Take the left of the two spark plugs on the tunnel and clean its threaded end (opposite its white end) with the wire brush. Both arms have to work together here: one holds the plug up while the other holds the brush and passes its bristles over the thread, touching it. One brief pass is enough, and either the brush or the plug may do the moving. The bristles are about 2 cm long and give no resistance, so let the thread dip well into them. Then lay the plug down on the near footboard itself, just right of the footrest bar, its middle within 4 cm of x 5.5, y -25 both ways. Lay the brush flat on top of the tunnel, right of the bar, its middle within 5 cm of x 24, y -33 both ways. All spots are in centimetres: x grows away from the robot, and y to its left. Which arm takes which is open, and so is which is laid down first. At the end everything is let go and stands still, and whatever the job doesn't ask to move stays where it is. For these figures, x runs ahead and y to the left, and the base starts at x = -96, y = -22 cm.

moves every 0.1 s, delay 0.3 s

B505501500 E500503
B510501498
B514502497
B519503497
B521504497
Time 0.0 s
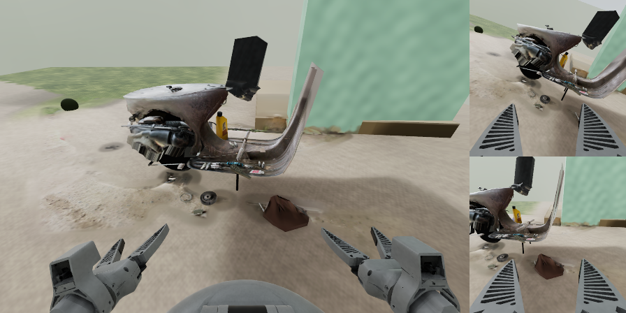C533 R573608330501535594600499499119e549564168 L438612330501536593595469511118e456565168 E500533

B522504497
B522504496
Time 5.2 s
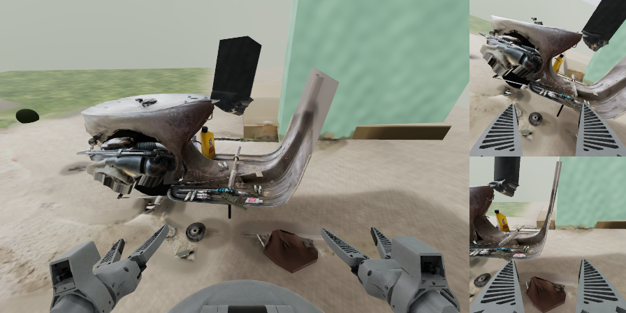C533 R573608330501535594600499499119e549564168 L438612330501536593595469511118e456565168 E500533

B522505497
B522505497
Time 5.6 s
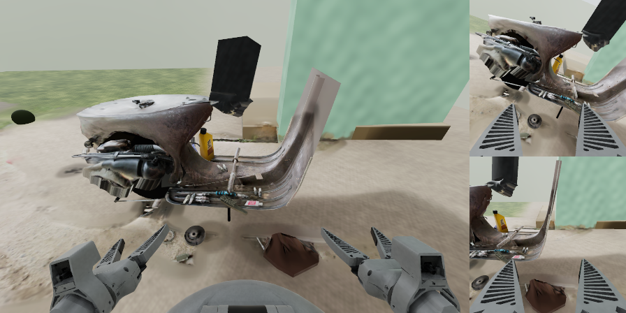C533 R573608330501535594600499499119e549564168 L438612330501536593595469511118e456565168 E500533

B522504496
B522504496
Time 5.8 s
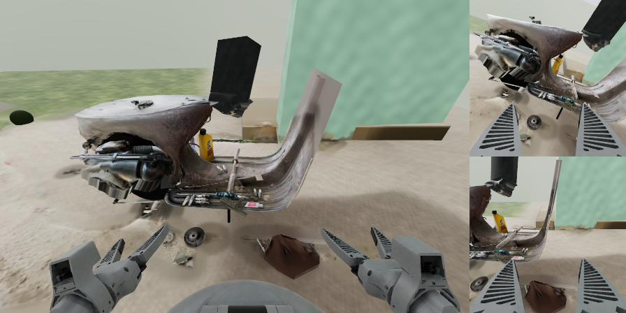C533 R573608330501535594600499499119e549564168 L438612330501536593595469511118e456565168 E500533

B522505496
B522505496
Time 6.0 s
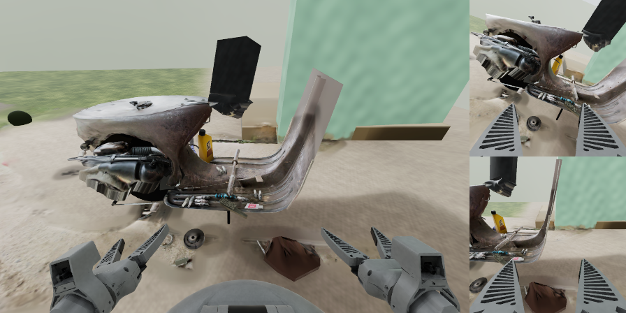C533 R573608330501535594600499499119e549564168 L438612330501536593595469511118e456565168 E500533

B522505496
B522505497
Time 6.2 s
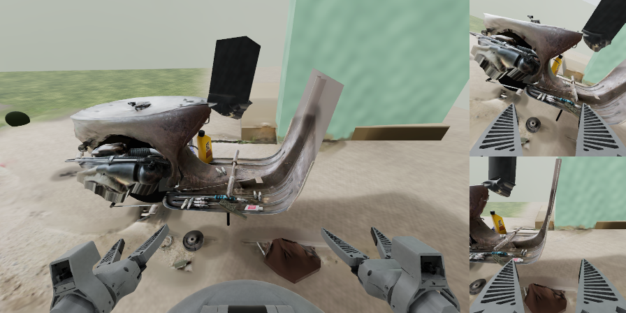C533 R573608330501535594600499499119e549564168 L438612330501536593595469511118e456565168 E500533

B522505497
B522505496
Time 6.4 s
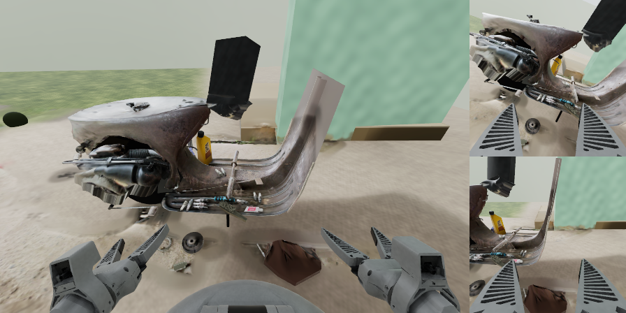C533 R573608330501535594600499499119e549564168 L438612330501536593595469511118e456565168 E500533

B522505496
B522505496
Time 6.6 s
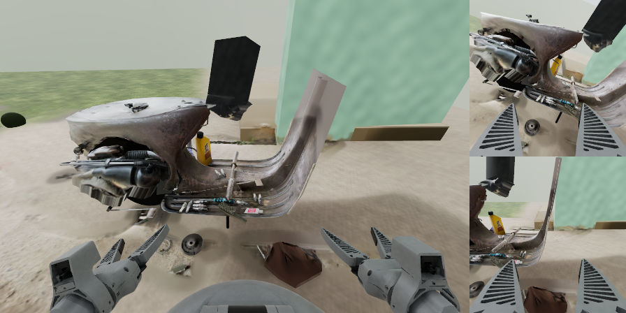C533 R573608330501535594600499499119e549564168 L438612330501536593595469511118e456565168 E500533

B522505496
B522505496
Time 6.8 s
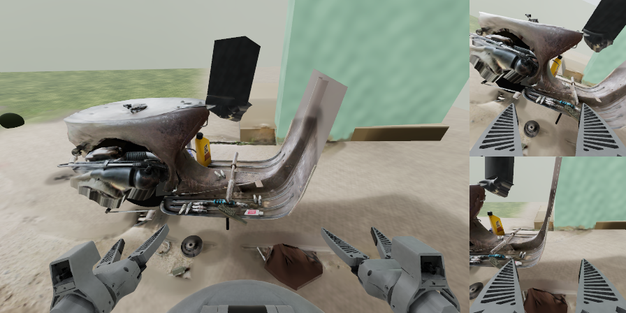C533 R573608330501535594600499499119e549564168 L438612330501536593595469511118e456565168 E500533

B522504497
B522504497
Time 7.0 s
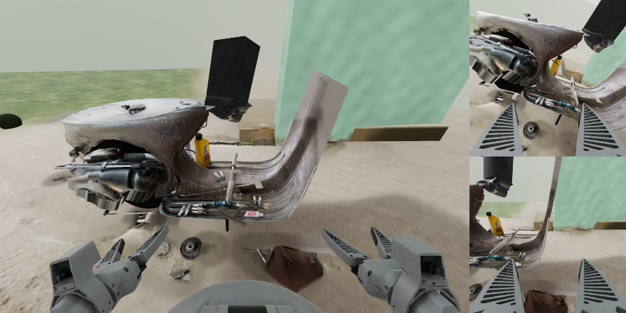C533 R573608330501535594600499499119e549564168 L438612330501536593595469511118e456565168 E500533

B522504497
B522505496
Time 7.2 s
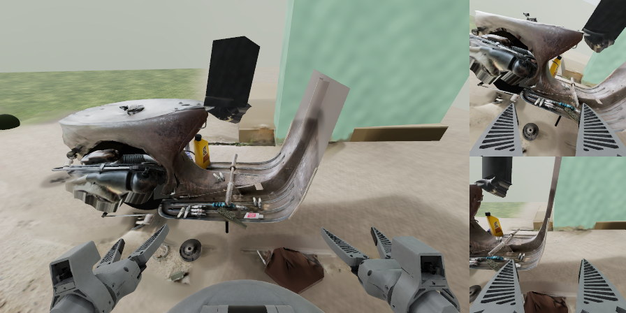C533 R573608330501535594600499499119e549564168 L438612330501536593595469511118e456565168 E500533

B522505496
B522505496
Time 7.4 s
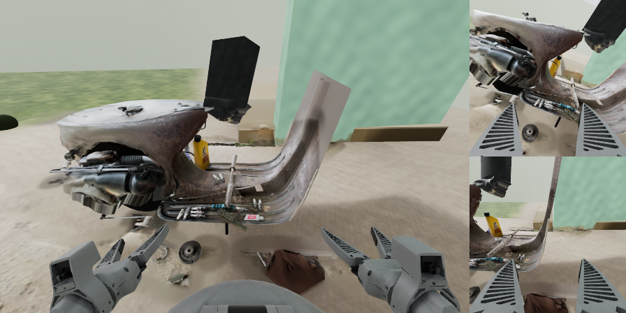C533 R573608330501535594600499499119e549564168 L438612330501536593595469511118e456565168 E500533

B522505496
B522505496
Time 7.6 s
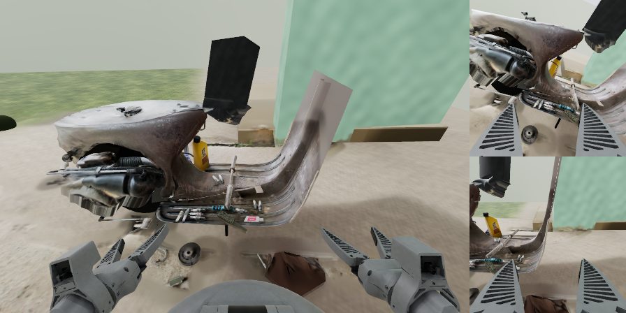C533 R573608330501535594600499499119e549564168 L438612330501536593595469511118e456565168 E500533

B522505496
B522505496
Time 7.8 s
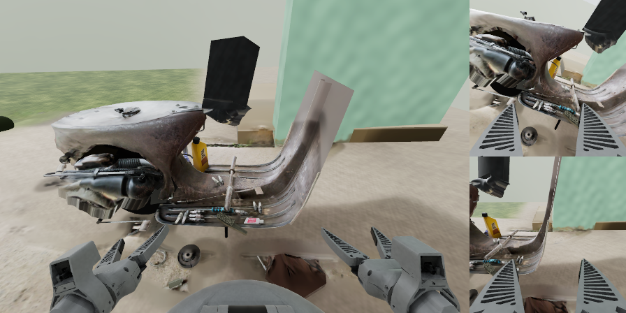C533 R573608330501535594600499499119e549564168 L438612330501536593595469511118e456565168 E500533

B522505497
B522504497
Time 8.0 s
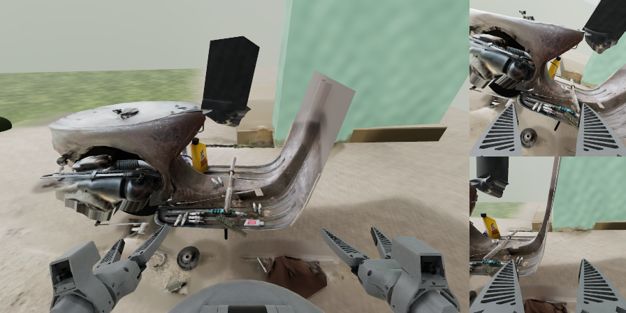C533 R573608330501535594600499499119e549564168 L438612330501536593595469511118e456565168 E500533

B522504497
B522504496
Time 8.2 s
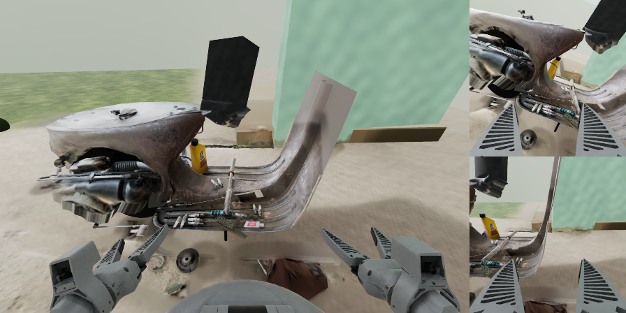C533 R573608330501535594600499499119e549564168 L438612330501536593595469511118e456565168 E500533

B522504496
B522504496
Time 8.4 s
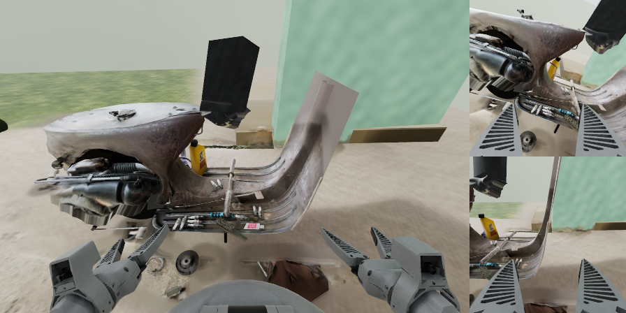C533 R573608330501535594600499499119e549564168 L438612330501536593595469511118e456565168 E500533

B522504496
B522505496
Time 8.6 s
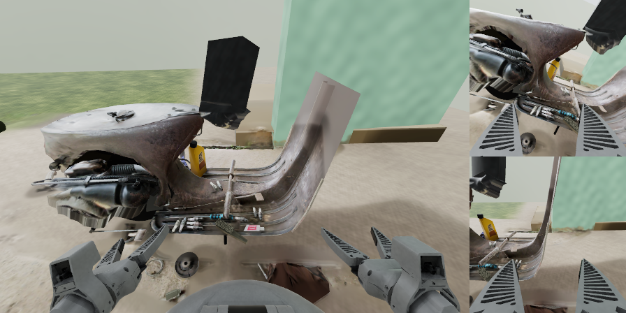C533 R573608330501535594600499499119e549564168 L438612330501536593595469511118e456565168 E500533

B522504497
B522504496
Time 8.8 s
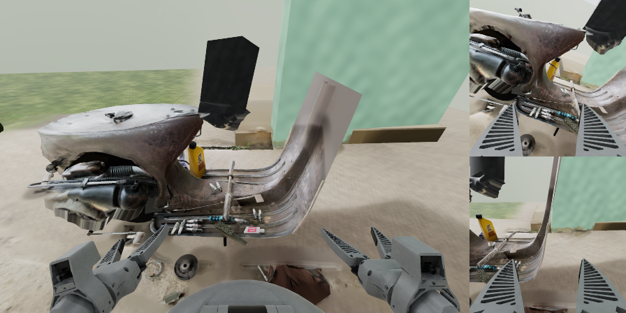C533 R573608330501535594600499499119e549564168 L438612330501536593595469511118e456565168 E500533

B522504496
B522504496
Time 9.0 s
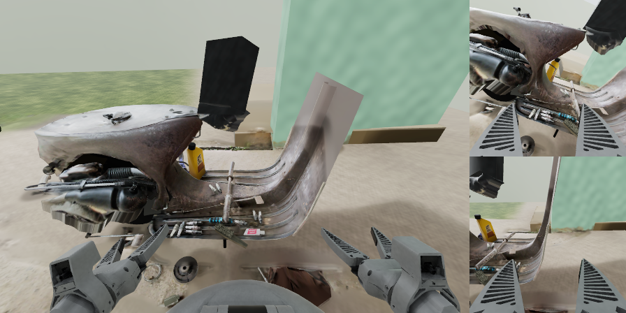C533 R573608330501535594600499499119e549564168 L438612330501536593595469511118e456565168 E500533

B522504497
B522504497
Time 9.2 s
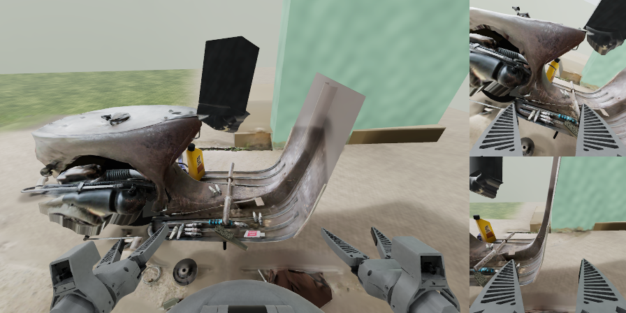C533 R573608330501535594600499499119e549564168 L438612330501536593595469511118e456565168 E500533

B522504496
B522504496
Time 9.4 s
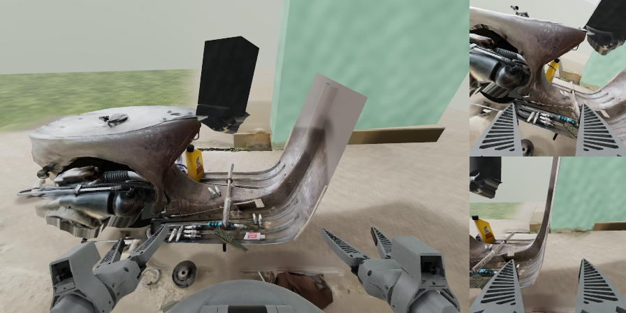C533 R573608330501535594600499499119e549564168 L438612330501536593595469511118e456565168 E500533

B522504496
B522504496
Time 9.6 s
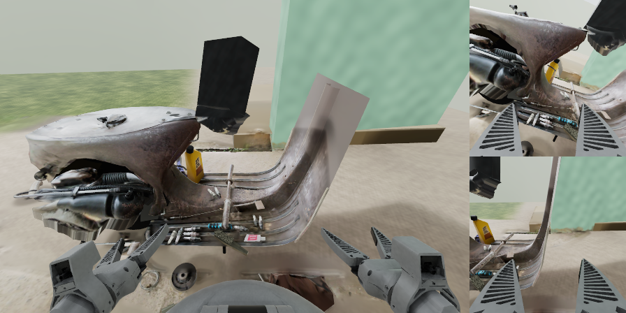C533 R573608330501535594600499499119e549564168 L438612330501536593595469511118e456565168 E500533

B522504497
B517503498
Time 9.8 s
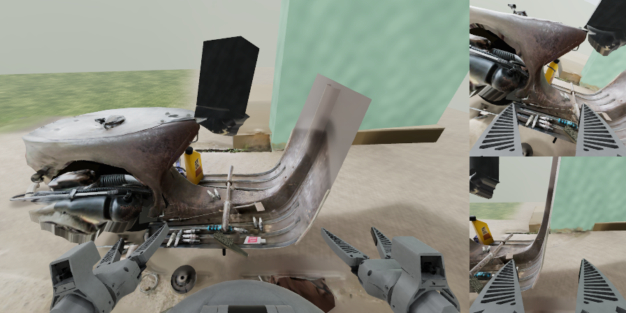C533 R573608330501535594600499499119e549564168 L438612330501536593595469511118e456565168 E500533

B512502498
B508502499
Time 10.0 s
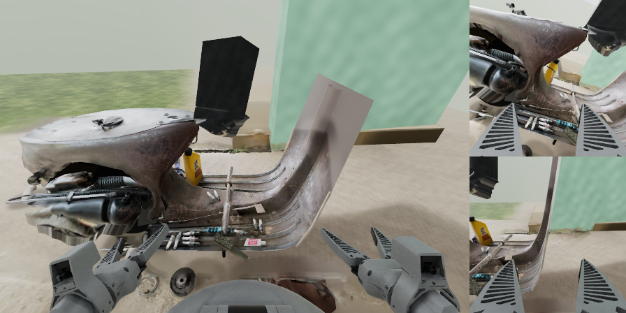C533 R573608330501535594600499499119e549564168 L438612330501536593595469511118e456565168 E500533

hold
hold
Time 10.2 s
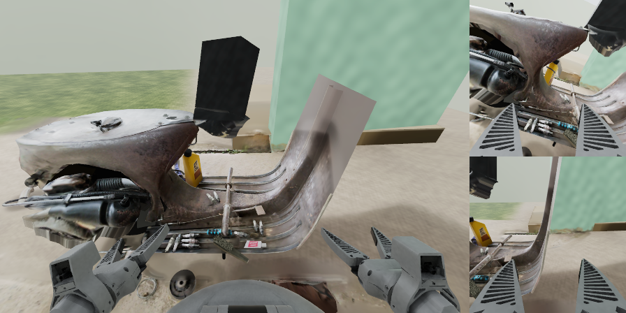C533 R573608330501535594600499499119e549564168 L438612330501536593595469511118e456565168 E500533

hold
hold
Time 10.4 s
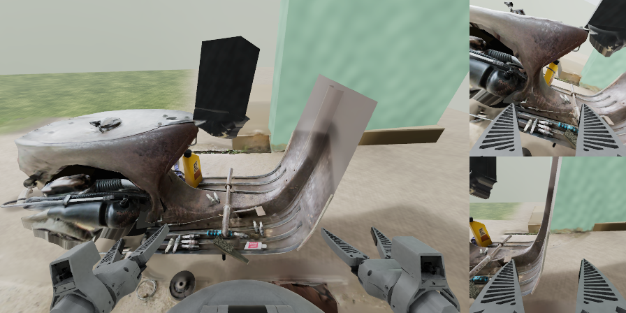C533 R573608330501535594600499499119e549564168 L438612330501536593595469511118e456565168 E500533

hold
R497504501498498499460 L502502506500501500460
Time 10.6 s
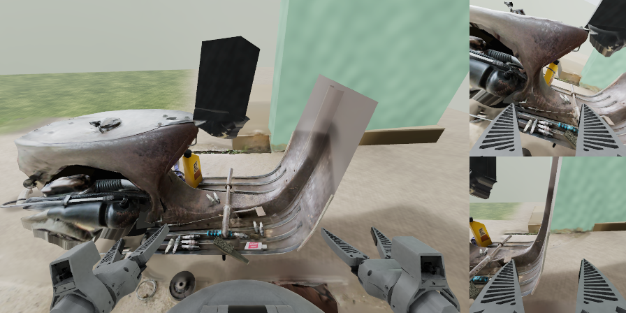C533 R573608330501535594600499499119e549564168 L438612330501536593595469511118e456565168 E500533

R493508503497496498460 L503505511499501500460
R487515506494491497460 L506510523498502500460e471531517
R483521508491488495466 L508513532498503501460e462541527
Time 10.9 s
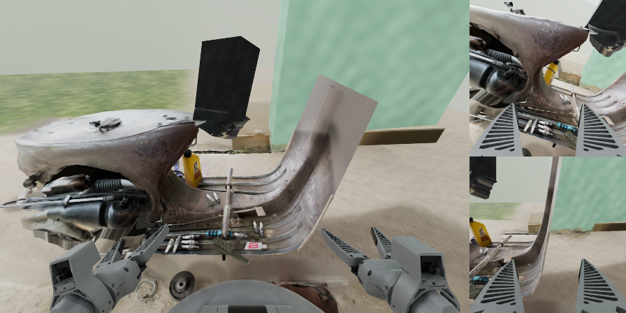C533 R573609330501536593600499499109e549565168 L438612331501536593595469511109e455566169 E500533

R476525512489485495476 L514515542498505501460
R472528514488482494495 L515517549498505501483
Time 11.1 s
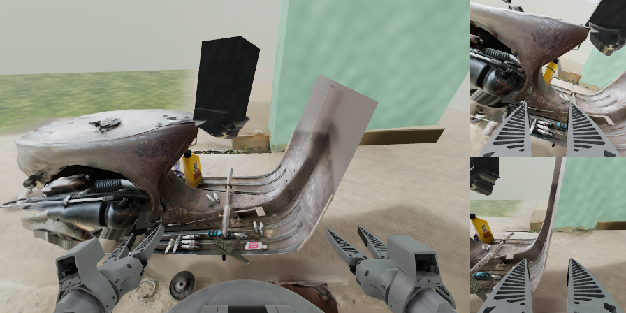C533 R571611330498539592600497503071e552568169 L438614333501537593594469511070e453570171 E500533

R470529515488481493500 L515517552498505501500e478550559
R470530515488482493500 L515516553498504501500e481543562
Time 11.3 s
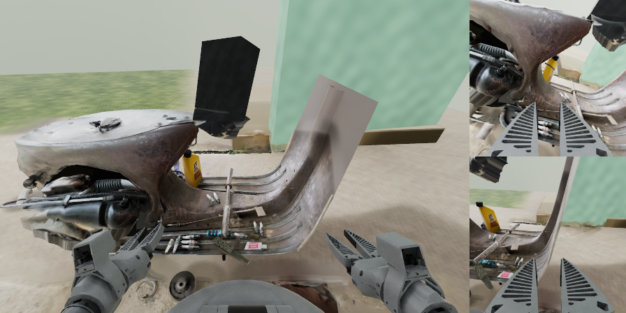C533 R567617331491546588599494513043e559575173 L440617340503540592595470510034e446579177 E500533

R468530514489483493500 L517516553496501501500
R464529513490484494500 L518516553494498501500
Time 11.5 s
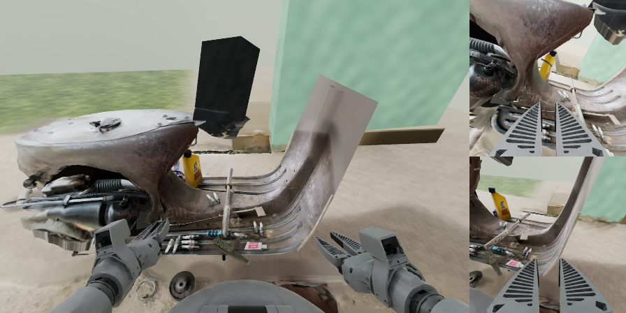C533 R561623334482554582596492526040e568585182 L443622349506542591595470507025e442589188 E500533

R461530513491486494500 L518515553491494501500
R460529513492487495500 L520514554489491501500
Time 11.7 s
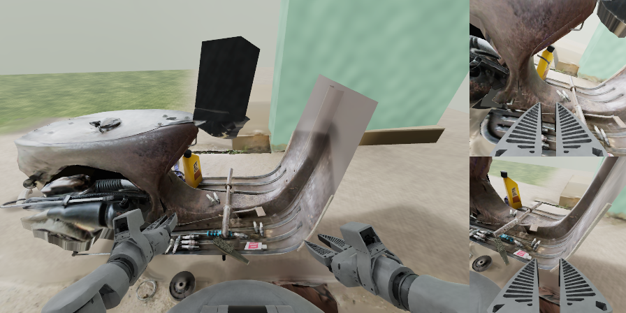C533 R555630336475563574592491538040e578593194 L446627358507545589596471507025e439598200 E500533

R461528514492489495500 L523512555489490501500
R460529514492489495500 L525512555489490500500e536499585
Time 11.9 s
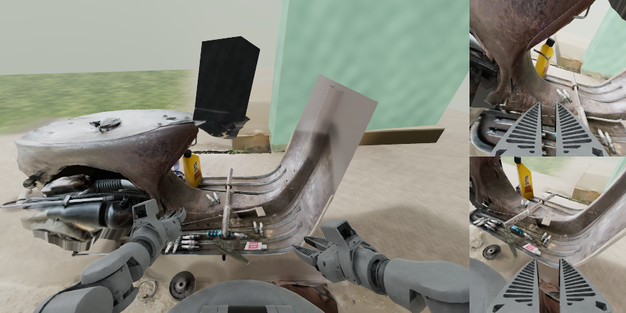C533 R546637337470569566587491549040e585598207 L450632368504550586596473511025e442604215 E500533

R461528515493490494500e533492586 L527513555489489500500e533489582
R467528519493490492500e525488588 L525513555488489501500
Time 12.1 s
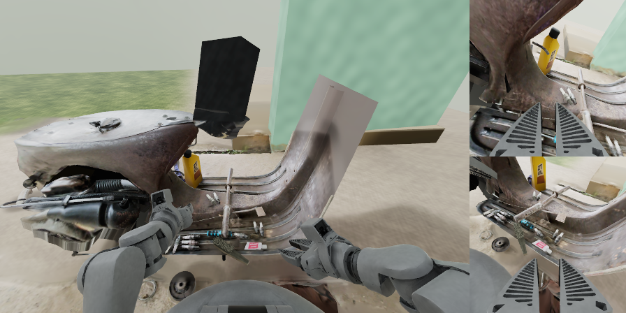C533 R537644339466574558581492558040e589601219 L453637378497558581595476520025e450608231 E500533

R466531520493489492500e509489586 L526511552489490500500
R473527530495490492500e495490577 L525509548491490500500
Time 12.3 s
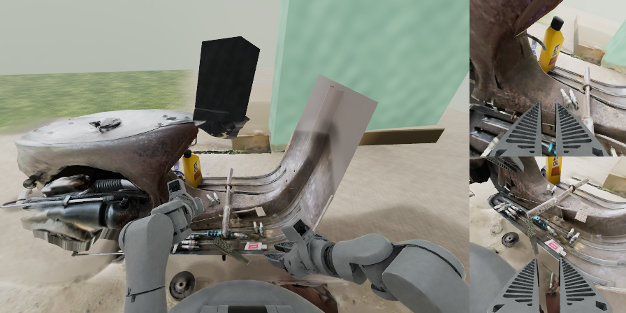C533 R526651339462577550576495565040e592602231 L457641387490565575593479530025e458608248 E500533

R479518532497493495500 L518510541493490500500
R479515526496494497500 L511511535494490500500
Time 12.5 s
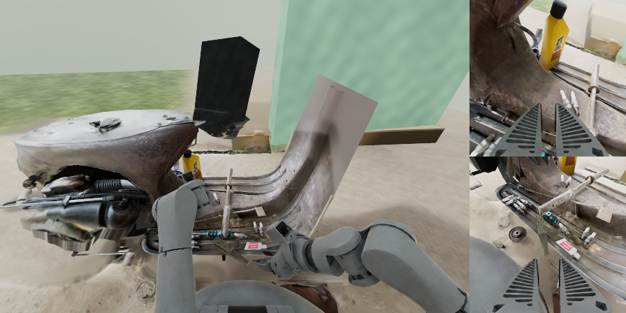C533 R517658338461582541570498571040e596600245 L461646397483572567590484540025e464604263 E500533

R485514522497494498500e497485541 L506509525496491500500
R490511521498495499500e502483535 L505507520498492500500
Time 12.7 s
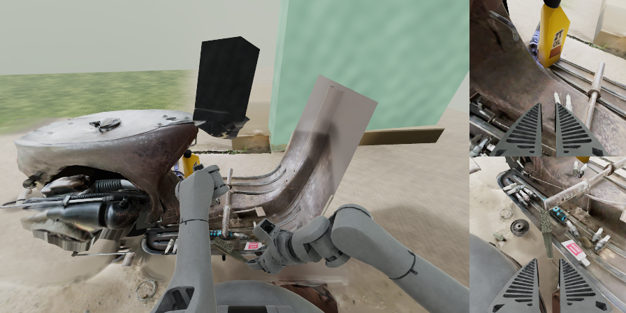C533 R512665343463586535565497576040e595599259 L465650405478577560587487547025e467598275 E500533

R497505518 L503506513499494500500
R498503514500499499500 L502502509500496500500
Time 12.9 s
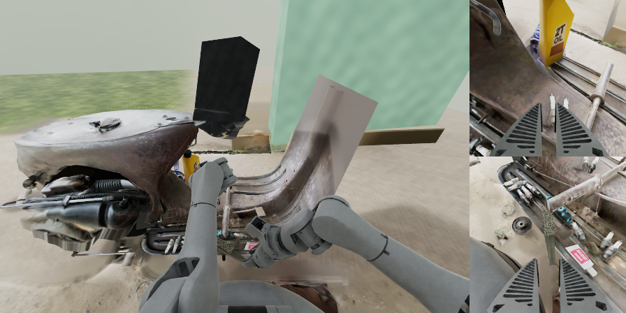C533 R508670345463588529561499579040e592597267 L467653410474579555584490554025e467593284 E500533

R497502506e501493511 L501500505
R498499504e503494507 L501499502
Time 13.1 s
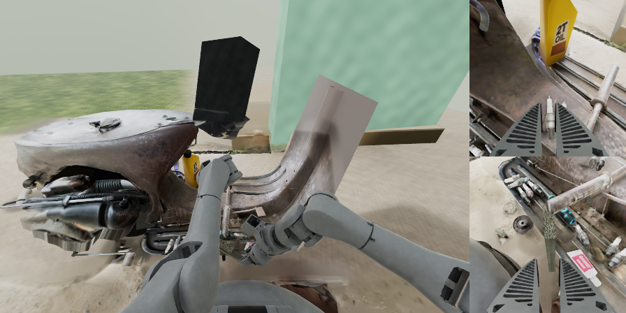C533 R507672348463589527559500581040e593594273 L468655413471580552581491558025e466589289 E500533

R501498504
hold
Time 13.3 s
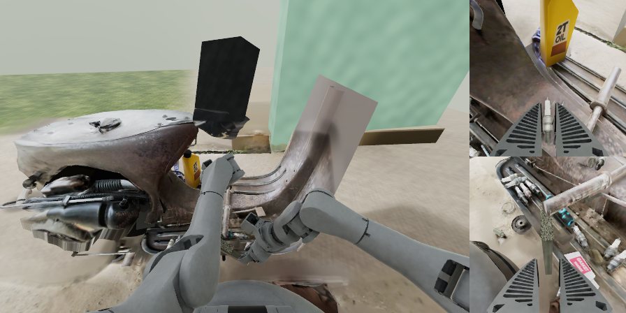C533 R506673350463589526558500582040e592593275 L468656415470580552579491560025e466588291 E500533

hold
hold
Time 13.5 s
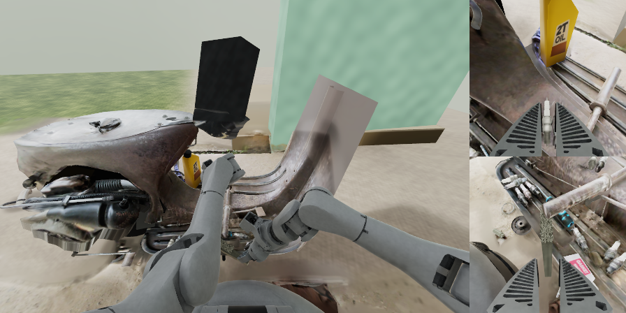C533 R506673351463589526558500582040e593592277 L468656415470580552579491560025e466587292 E500533

hold
R498502500 L500501501
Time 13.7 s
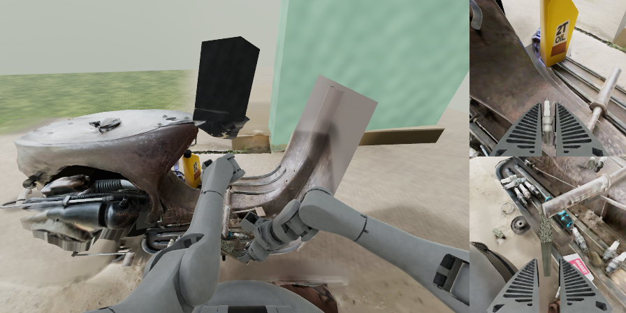C533 R506673351463589526558500582040e593592277 L468656415470580552579491560025e466587292 E500533

R497504501 L499502502500501500500
R496504501 L498504502
R497504502e505494506 L497505501499502500500
R497505503e506492507 L498505501
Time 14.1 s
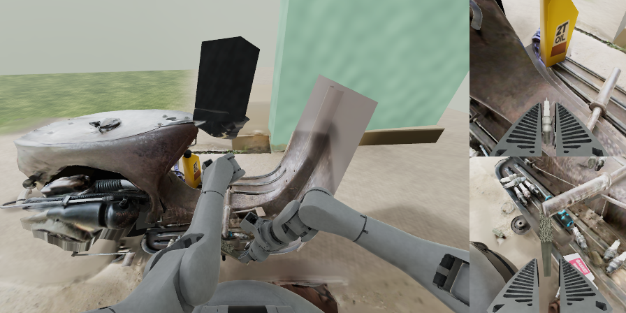C533 R506673351463589526558500582040e593592277 L468656415470580552579491560025e466587292 E500533

R500502508 L497504502500502500500
R499502505 L498505502
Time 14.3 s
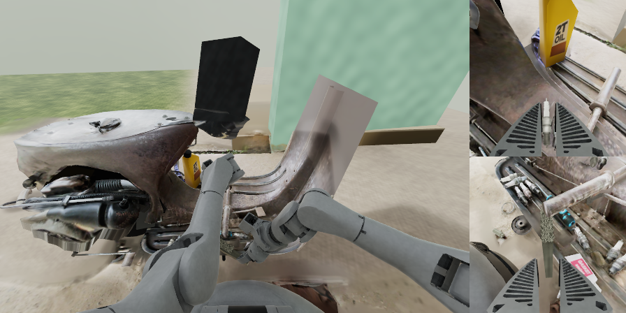C533 R505675350463589525558501582040e593592277 L468657415470580552580491560025e466587292 E500533

R497504501 L497506500
R496505502 L498507499499502500500e490502501
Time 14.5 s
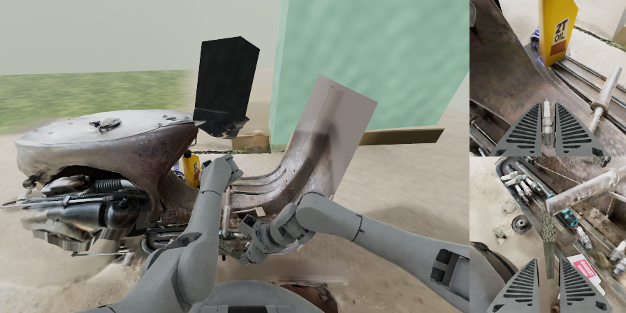C533 R504676351463589526558500582040e594591278 L467657416471580552580491559025e465587292 E500533

R497504503e503494506 L498506500e490502502
R497503503e504493507 L493507499
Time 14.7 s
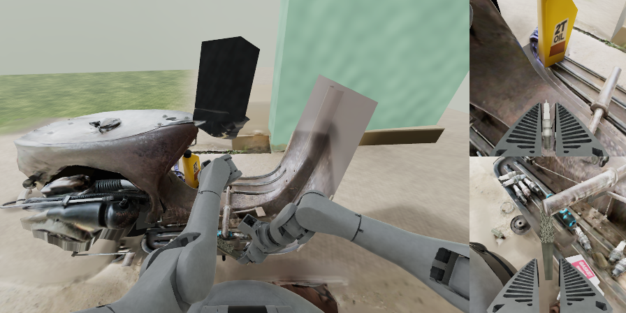C533 R504676351463589526558500582040e594591279 L467658416471580552581491558025e464587292 E500533

R500500508 L497507499
R499503505 L499506501
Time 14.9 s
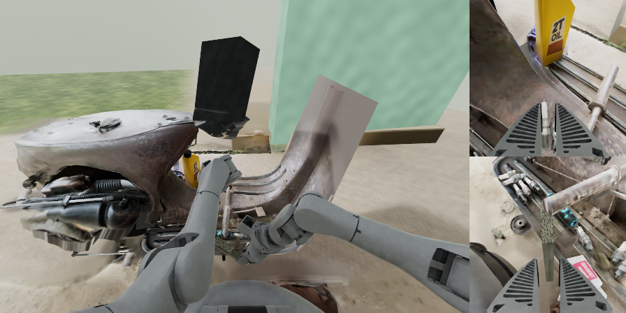C533 R504678350463589526558500582040e593591279 L468658417473580553581490557025e463588293 E500533

R498504501 L499504502
R497503502 L499503502
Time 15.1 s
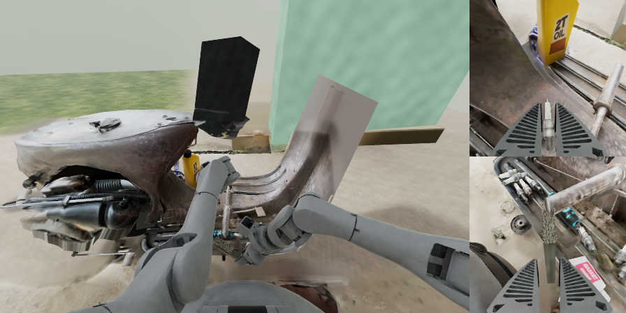C533 R503678351463589526558500582040e594589280 L467660416472581552581491557025e462588293 E500533

R497503503 L499503501
R498502502 L499503501
